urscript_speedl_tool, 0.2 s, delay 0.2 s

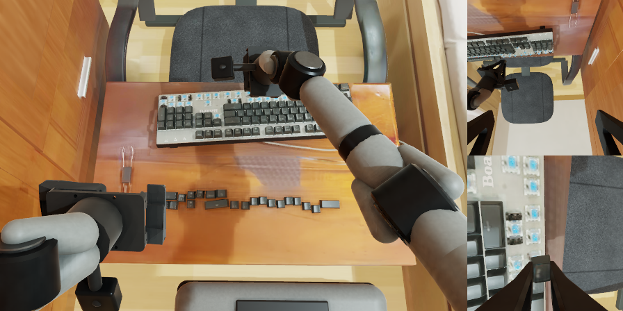R 27 790 451, -31 93 18, -6 -21 98, 15. L -149 502 132, 0 82 57, -100 -2 4, 89. Camera 852, -1 94 34, 100 1 0

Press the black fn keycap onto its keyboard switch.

speedl(in_tool([-0.005, -0.008, 0.020, 0.02, 0.00, 0.01]), a=5) # right
rq_move(231) # right
speedl(in_tool([0.000, 0.000, 0.000, 0.00, 0.00, 0.00]), a=5) # left
rq_move(2) # left
